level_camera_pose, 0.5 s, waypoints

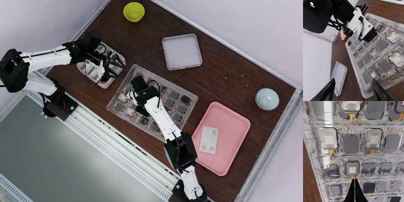R -23 1111 293, -4 100 8, 50 -5 87, 1. L -141 1020 436, 82 42 -38, -55 75 -37, 64. Camera 1175, 0 96 28, 100 0 0
R494778323496600508550495587001 L465755359582542462445575463064

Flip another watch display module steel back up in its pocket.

R512778324476595521549493587001
